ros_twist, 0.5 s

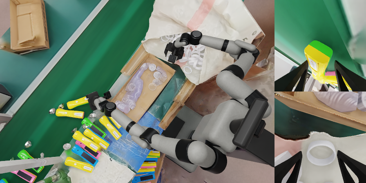R 382 -310 33, -3 27 -96, 97 23 3, 71. L 665 221 19, 58 17 -80, -73 55 -41, 51. Camera 287 244 1298, 12 -18 -98, -83 -55 0

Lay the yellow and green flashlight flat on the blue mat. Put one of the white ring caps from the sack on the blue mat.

right_twist: {linear: {x: 0.003, y: 0.001, z: -0.005}, angular: {x: 0.00, y: -0.01, z: 0.00}}
right_gripper: {position: 0.047}
left_twist: {linear: {x: 0.005, y: 0.001, z: 0.002}, angular: {x: 0.01, y: 0.00, z: 0.00}}
left_gripper: {position: 0.029}
